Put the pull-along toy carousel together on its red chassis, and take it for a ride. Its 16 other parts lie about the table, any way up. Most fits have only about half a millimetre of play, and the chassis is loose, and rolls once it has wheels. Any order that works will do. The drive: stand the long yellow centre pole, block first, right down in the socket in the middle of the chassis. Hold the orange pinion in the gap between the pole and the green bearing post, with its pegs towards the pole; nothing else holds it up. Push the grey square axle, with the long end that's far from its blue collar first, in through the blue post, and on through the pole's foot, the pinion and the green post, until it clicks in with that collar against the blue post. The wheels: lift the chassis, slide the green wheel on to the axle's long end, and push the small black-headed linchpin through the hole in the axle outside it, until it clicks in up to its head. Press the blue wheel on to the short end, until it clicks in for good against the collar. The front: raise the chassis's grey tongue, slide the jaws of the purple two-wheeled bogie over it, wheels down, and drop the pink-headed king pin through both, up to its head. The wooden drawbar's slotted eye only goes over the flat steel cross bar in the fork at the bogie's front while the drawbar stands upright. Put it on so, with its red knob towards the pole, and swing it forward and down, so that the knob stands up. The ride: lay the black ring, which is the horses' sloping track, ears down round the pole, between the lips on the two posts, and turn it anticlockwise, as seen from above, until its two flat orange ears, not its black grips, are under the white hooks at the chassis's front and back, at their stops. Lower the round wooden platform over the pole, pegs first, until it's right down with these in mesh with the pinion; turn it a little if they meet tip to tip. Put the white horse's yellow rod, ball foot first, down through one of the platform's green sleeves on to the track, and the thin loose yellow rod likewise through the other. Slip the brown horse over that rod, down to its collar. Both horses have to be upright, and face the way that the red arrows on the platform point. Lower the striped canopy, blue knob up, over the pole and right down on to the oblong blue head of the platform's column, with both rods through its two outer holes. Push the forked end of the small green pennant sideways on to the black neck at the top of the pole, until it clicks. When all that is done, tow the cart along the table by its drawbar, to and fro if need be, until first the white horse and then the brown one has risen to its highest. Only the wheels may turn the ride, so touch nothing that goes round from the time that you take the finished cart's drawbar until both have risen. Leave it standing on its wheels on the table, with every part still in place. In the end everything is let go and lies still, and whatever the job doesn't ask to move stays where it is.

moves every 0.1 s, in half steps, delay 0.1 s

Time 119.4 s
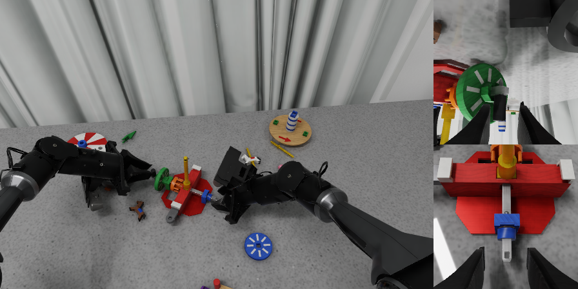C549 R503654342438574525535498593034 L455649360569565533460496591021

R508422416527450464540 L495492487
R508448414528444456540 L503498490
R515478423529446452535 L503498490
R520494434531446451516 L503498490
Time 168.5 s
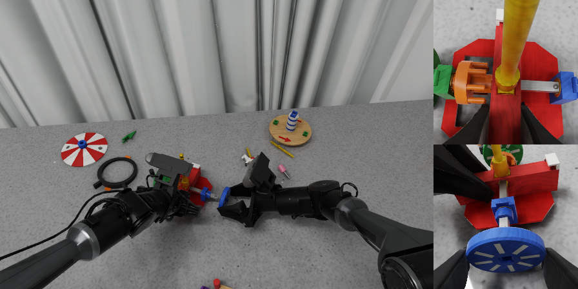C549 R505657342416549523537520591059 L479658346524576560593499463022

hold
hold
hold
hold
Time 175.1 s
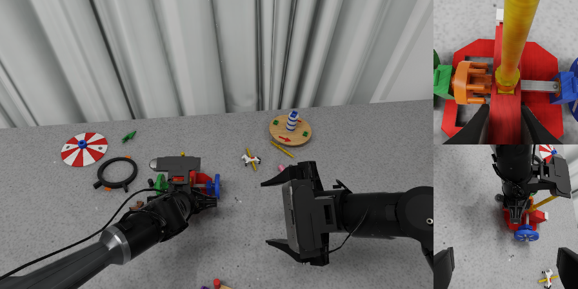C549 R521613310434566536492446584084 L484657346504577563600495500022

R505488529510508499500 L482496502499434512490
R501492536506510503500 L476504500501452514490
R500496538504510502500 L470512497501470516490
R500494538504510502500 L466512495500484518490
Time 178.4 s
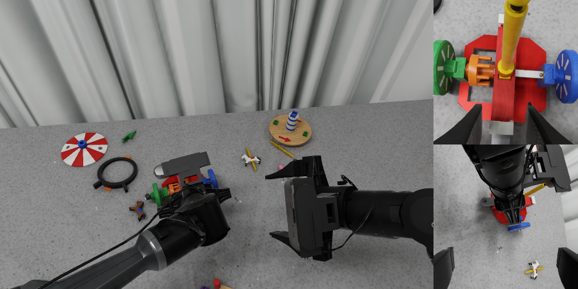C549 R522611313437565542493442581084 L485649340480576562595500531033

L504502498
hold
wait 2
L512494453490518503500
L527486406478538504500
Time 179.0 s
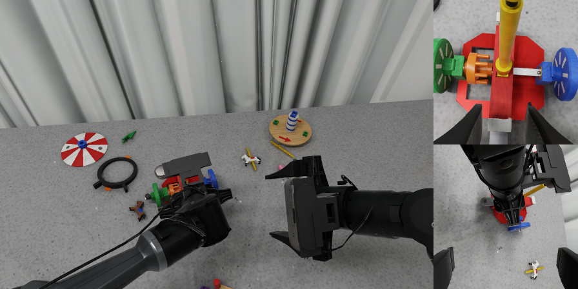C549 R522611313437565542493442581084 L486649339481577561595500530033

L531482366472554503514
L528480350468560503514
L520488353470560503506
L513498359472558503500
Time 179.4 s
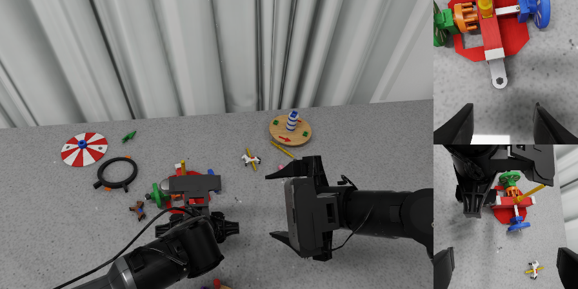C549 R522611313437565542493442581084 L490645319496585552600504502046

L508510372476552502500
L507516386478548500500
L507524406480542500500
L508528418482536498500
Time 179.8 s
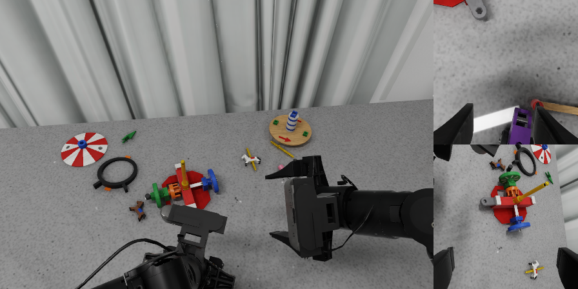C549 R522611313437565542493442581084 L490643296508592539595504470046

L510532439486528497500
L511534451488520497500
L513528469490512497500
L514522481492506497500
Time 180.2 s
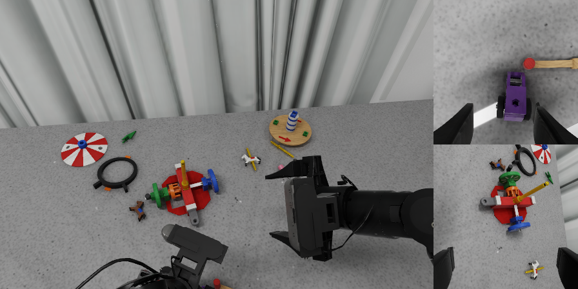C549 R522611313437565542493442581084 L489645289512593533591503458046

L515518489494502495500
L515518491494502495500
L513518491494500495500
L513518491494500495500
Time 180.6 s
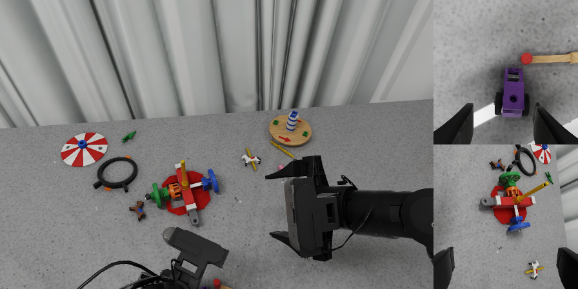C549 R522611313437565542493442581084 L489646288513594533590502457046

L511514495
L508510497
L504508498
L502508500
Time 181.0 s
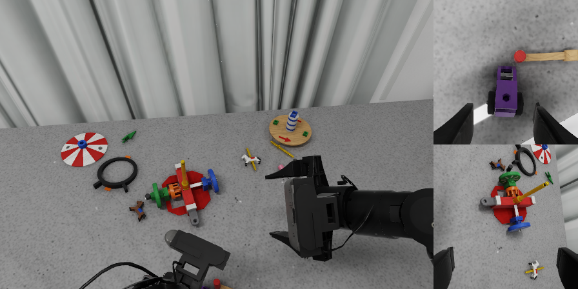C549 R522611313437565542493442581084 L490647287515594531590500457046

L500506500
hold
hold
hold
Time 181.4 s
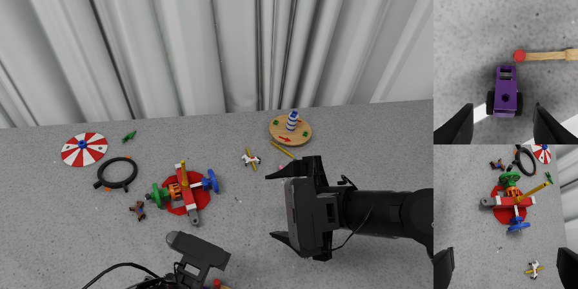C549 R522611313437565542493442581084 L490648287515594531590500457046

hold
L503514506
L505528511
L507536515
L506538517
L507530515
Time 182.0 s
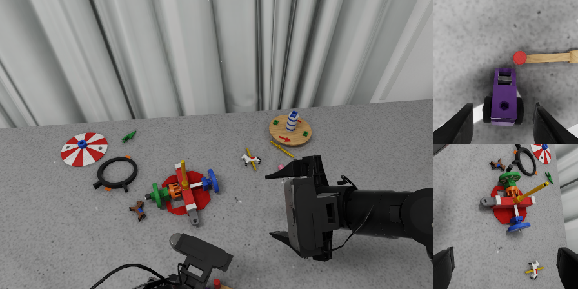C549 R522611313437565542493442581084 L492653288514594530590500457046

L505524514
L503514512
L501508510
L499502508
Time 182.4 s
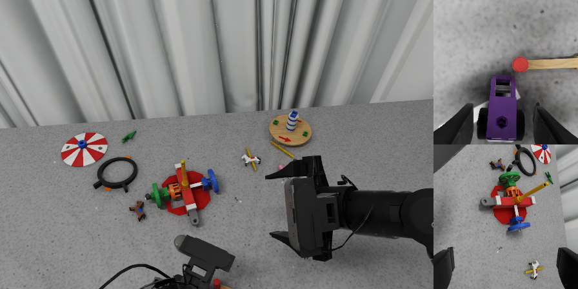C549 R522611313437565542493442581084 L493657290515594530590500457046

L497500506
L497498506
L495498506
L497498506
L497496506
L497496506
L498496504
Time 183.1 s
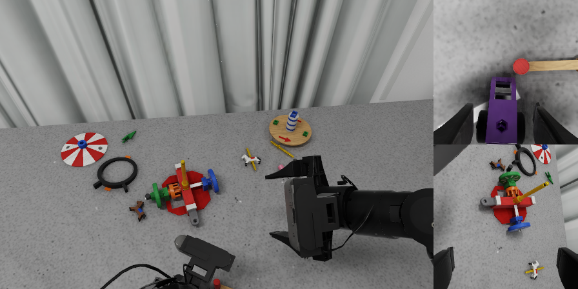C549 R522611313437565542493442581084 L492657290515594530590500457046

L498498502
L500498502
hold
L500498500500502500460
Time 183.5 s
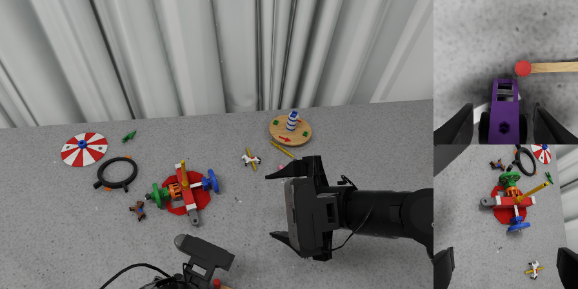C549 R522611313437565542493442581084 L492657290514594531590500457046

L500498500500502500460
L500498500500502500470
L500498500500502500480
L500498498500500500480
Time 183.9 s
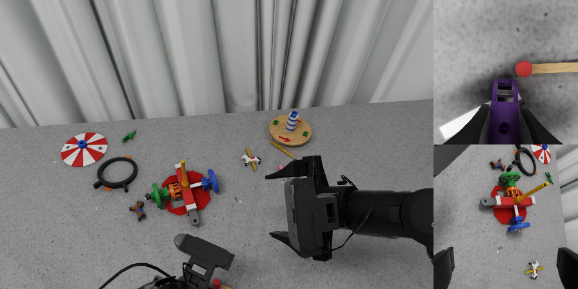C549 R522611313437565542493442581084 L492657291514594531590500457022

L500498498500500500480
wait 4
L500468500
L500438500
L492414501500514498490
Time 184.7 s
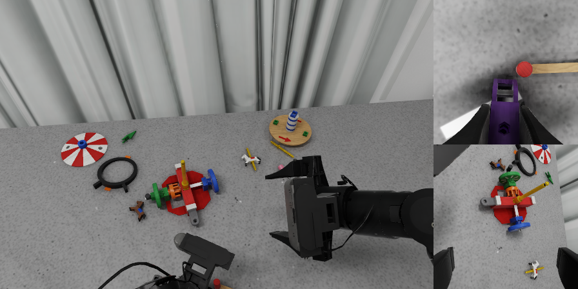C549 R522611313437565542493442581084 L492655291514594531590501457022

L482406502500528498490
L470404515505546494490
L467404527509556493490
L468406537517562490490
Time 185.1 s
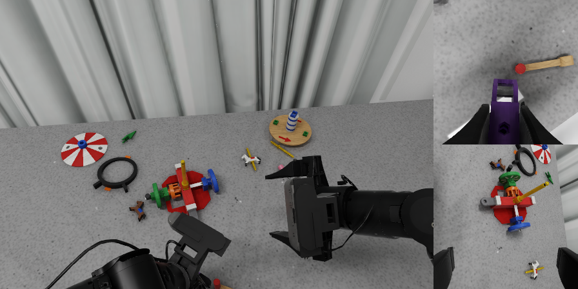C549 R522611313437565542493442581084 L488638294523593529580499440022

L474408540521564488490
L478416538527564488490
L482420539531566489490
L486430539535566489490
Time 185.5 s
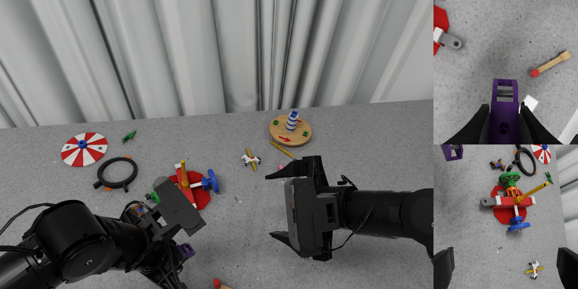C549 R522611313437565542493442581084 L482627300535589530557505418022

L488434539539566490490
R452508522493496515500 L502444546543564490490
R401516545485490529500 L513450555547562490490
R384526556479492534460 L534466569547554488490
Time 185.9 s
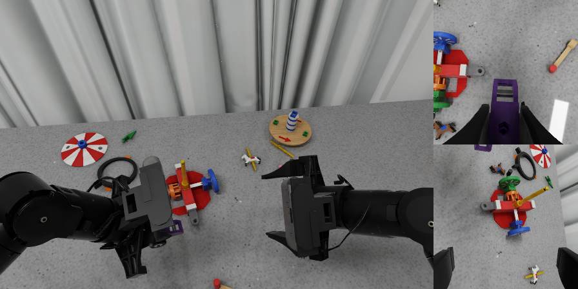C549 R518611313433563539493442581084 L477619308546583532524523406022

R390532556477498532460 L551482583543546486490
R418526541482502524467 L559498576534532485490
R437518526486502519486 L558504564524520484490
R465508513493502511500 L546494540514508483490
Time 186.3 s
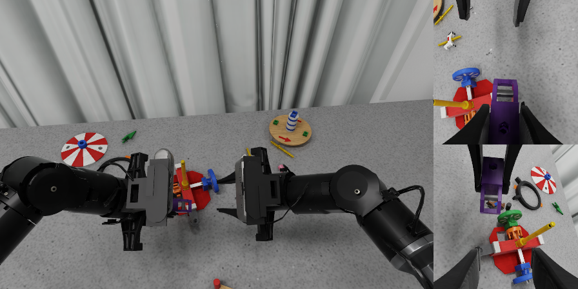C549 R499618322422556529499454589037 L482621319555576535497543410022

R486502505497502506500 L532484523505502484490
R496496498 L525476512501500484490
R500496496 L523474508501498484490
R500496496 L522476506501498484490
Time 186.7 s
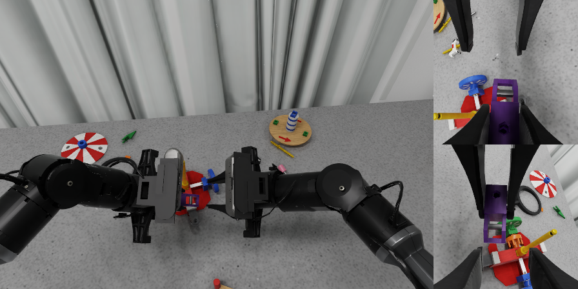C549 R497619323421555529501455589037 L483622322556575535495545411022

R501496494 L522476504499498484490
R500496496 L520480504499498486490
R502498496 L514484503501498490490
R502498496 L508492503501498494490
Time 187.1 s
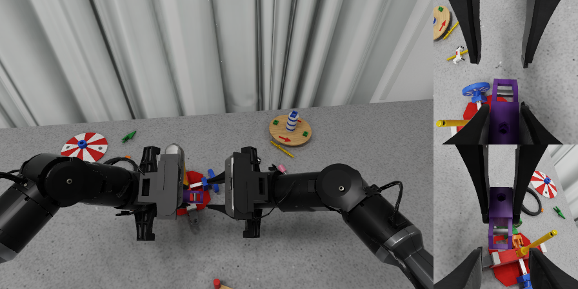C549 R497619323421555528501455589037 L485619322560572536498546411022

R502498496 L504496502
R502498498
hold
hold
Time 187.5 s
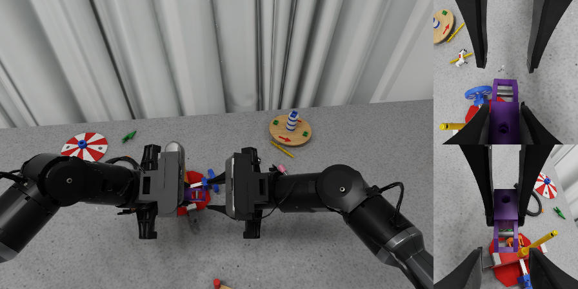C549 R497619322421554528501455589037 L486619323561571536499546411022

hold
R492506503
R483512508
R475516510
R471522511500498500500
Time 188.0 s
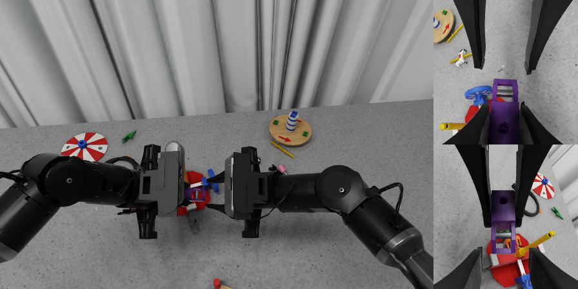C549 R497619323421554530502454589037 L486619323561571536500546411022

R475522512
R479520512
R485516509
R487514507500500500500
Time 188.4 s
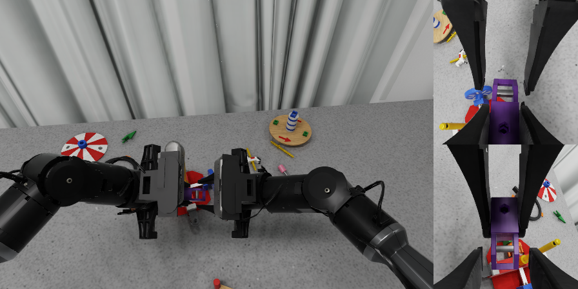C549 R493621324421553529502454589037 L486619323561571536500546411022

R492510503
R494510503
R496508502
R496508502
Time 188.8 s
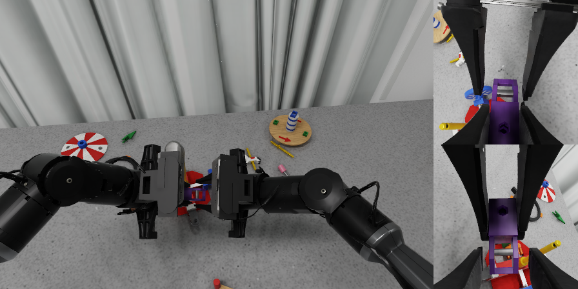C549 R492621325420552530503454589037 L486619323561571536500546411022

R496508502
R496508502
R496506502
R498504500
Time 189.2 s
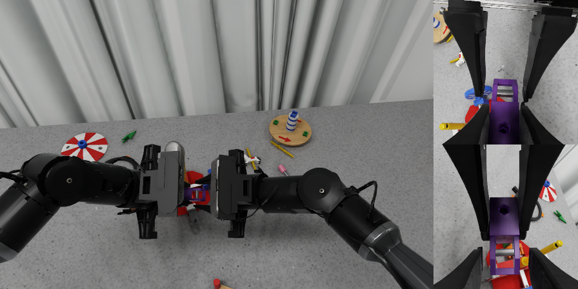C549 R492622325420553529503455589037 L486619323561571536500546411022

hold
hold
hold
R500498500500500500464
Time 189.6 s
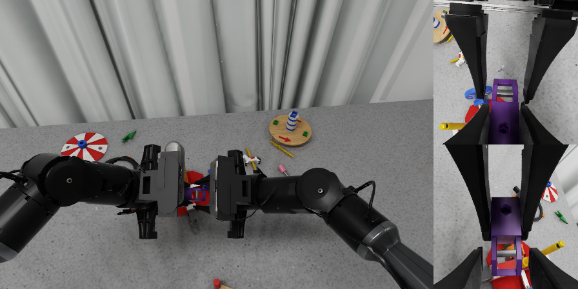C549 R491622325420553529502454589037 L486619323561571536500546411022

R500500500500500500464
R500498500500500500479
R500500500500500500480
R500500500500500500480
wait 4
L500500500500500500514
L500500500500500500512
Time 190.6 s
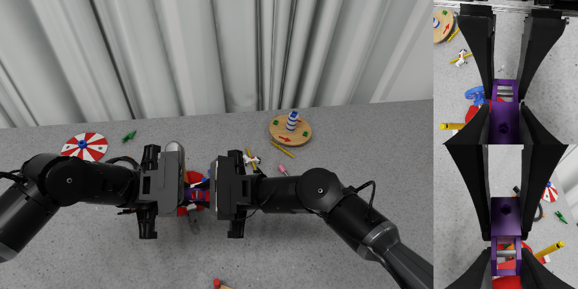C549 R491622325420553529502454589021 L486619323561571536500546411023

L500500500500500500509
hold
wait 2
L475474484
L451444469
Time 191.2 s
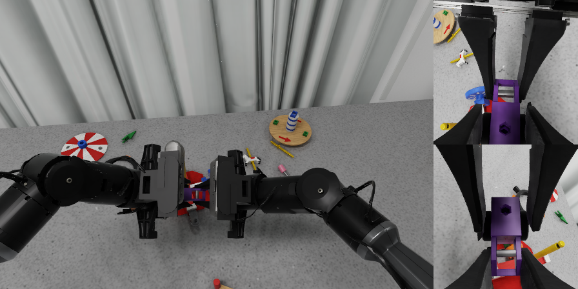C549 R491623325420553529502454589021 L486619323561571536500546411033

L454450472
L472470479
R533512507484516497490 L489494489
R567524512468532495490 L495504493
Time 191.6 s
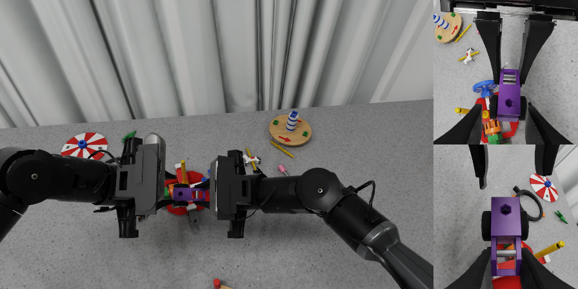C549 R492623325421554529502455589021 L481611320561570538500547412033

R595548513455546492490 L488528517486476499500
R606564506451552491490 L481552536476452498500
R607576498451552491490 L475570552470434495494
R603580494453552492490 L475578558472428493494
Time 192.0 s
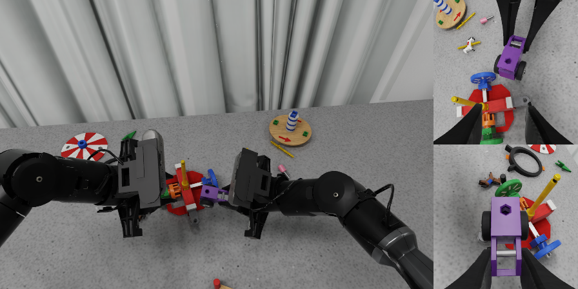C549 R508632327433566534527479594021 L478616323554572542520538410030

R591572490461546492490 L479576556479428492500
R582562487465542493490 L481570554483430490500
R563546488474532494490 L485562551489438489500
R551536489480526494490 L487556549493444487500
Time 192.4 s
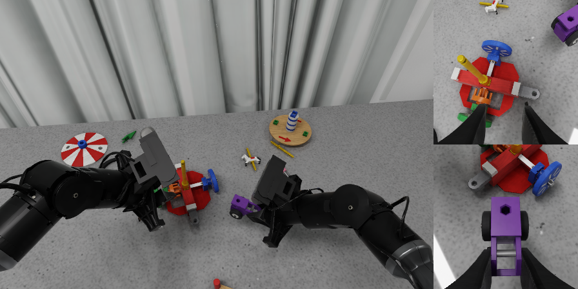C549 R519641326443575535547495588021 L476626330542576550553525419027

R533524493488514497490 L492550545499452488500
R521514494494508497490 L496546544503458488500
R513508495 L500542544505464488500
R508506497 L502538542505470488500
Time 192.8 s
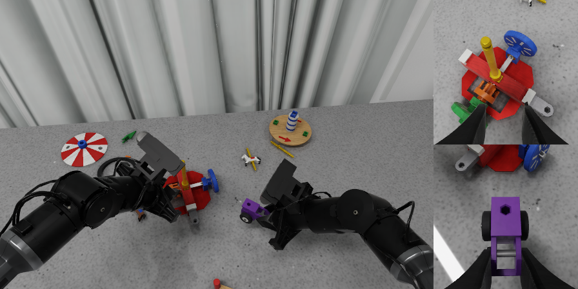C549 R524644325447577535554500584021 L476634336533575557576515437027

R508508497 L506536541507478491500
R508508497 L509534537509482493500
R508506499 L511532535508488497500
R506504501 L511528531508492499500
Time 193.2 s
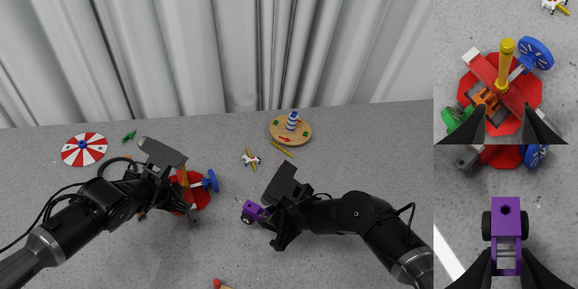C549 R524645325448578534555500584021 L478642342529573562587506452027

L510522527510496501500
L508514523510498501500
L504502516512502503500
L501496510511504507500
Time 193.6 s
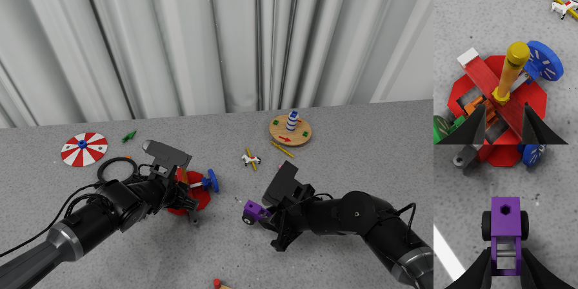C549 R525645325448578534555500584021 L480646346528572563590503456027

L497492506511506509500
L498492504509506509500
L498492504509508509500
L498492504509508509500
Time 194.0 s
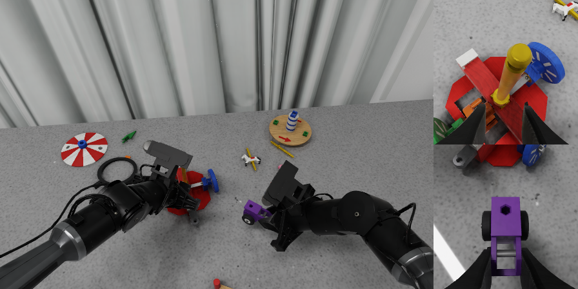C549 R525645325448578535555500584021 L480647346528572563590503457027

L498492504509506507500
L498492502508504505500
L498494500
L498494500
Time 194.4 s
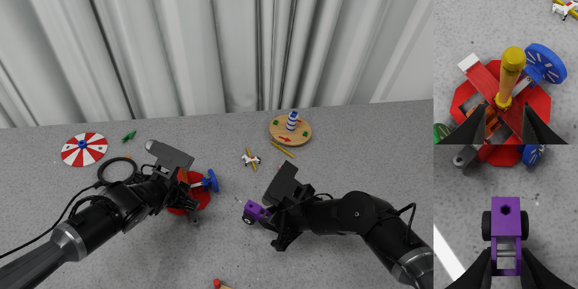C549 R525645325448578535555500584022 L480647347527571565588508454027

L498494500
L500496500
hold
hold
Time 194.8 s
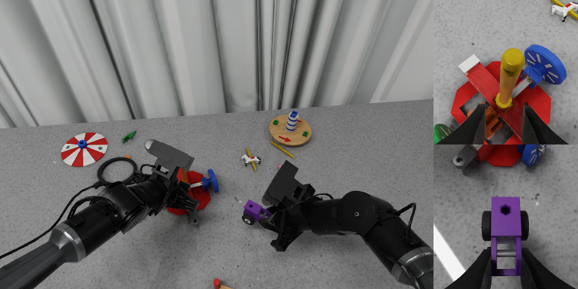C549 R525645325448578535555500584022 L480646347528570565588508454027

hold
L503510510
L508520519
L510528527
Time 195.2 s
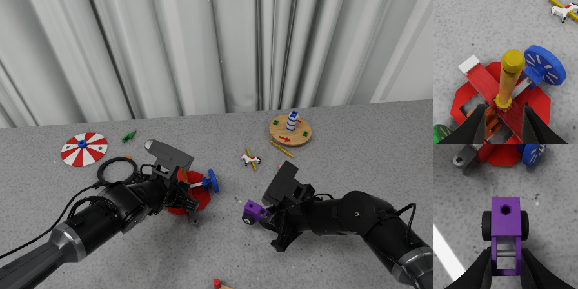C549 R525645325448578535555500584022 L480647347528570566588508454027

L511532533
L509524533
L505516531
L504508524
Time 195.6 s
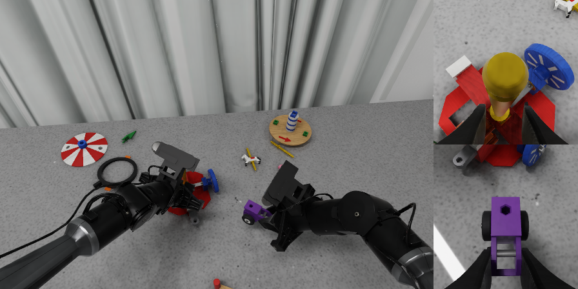C549 R525645325448578535555500584022 L482652350528571565588508453027

L502502520
L501498516
L499496512
L497496512
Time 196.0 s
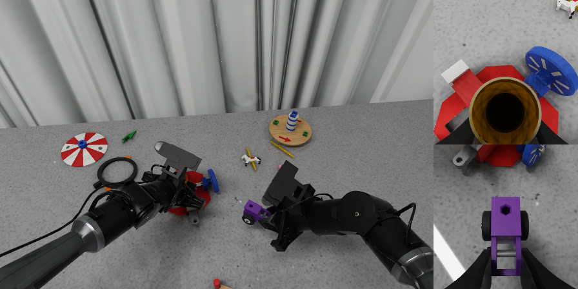C549 R525645325448578535555500584022 L483654352528571565588508453027

L497496510
L497496510
L497496508
L499496506
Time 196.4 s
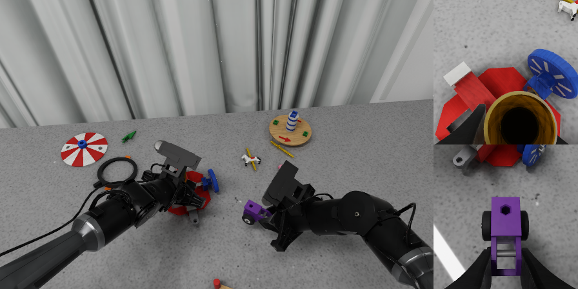C549 R525645325448578535555500584022 L482653353528571565588508454027

hold
hold
hold
L498502498500500502473
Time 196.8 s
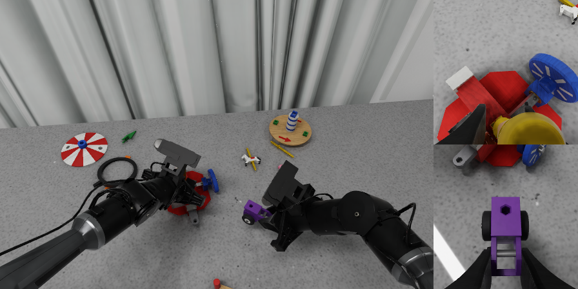C549 R525645325448578535555500584022 L483653353528570566589508454027

L498500500500500502473
L500502498500500500486
L500502498500502500486
L500502498500500500486
L500500498
hold
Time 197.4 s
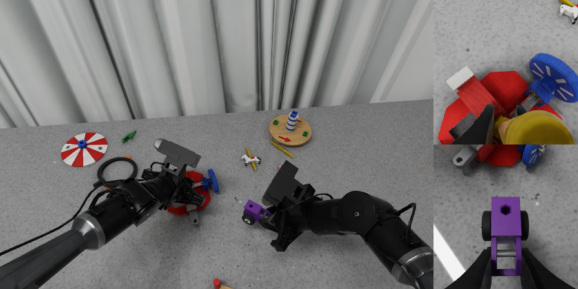C549 R525645325448578535555500584022 L482653353528570566589508454015

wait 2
L500488500
L502474500502500498490
L500476502500492498490
L500480502498482496490
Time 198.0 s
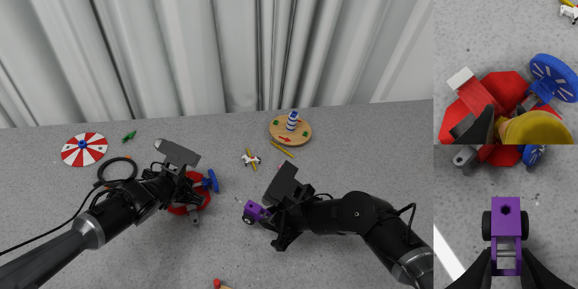C549 R525645325448578535555500584022 L482653353527570566589508455015

L498482502497474494490
L500482504497470494490
L495484508495458491490
L493484507493448491490
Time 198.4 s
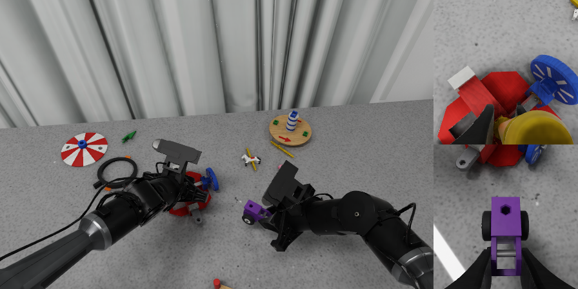C549 R525645325448578535555500584022 L482652353518572567595504470015

L489484507491440491490
L487484507491438491490
L486484505491436491490
L482484502491436493490
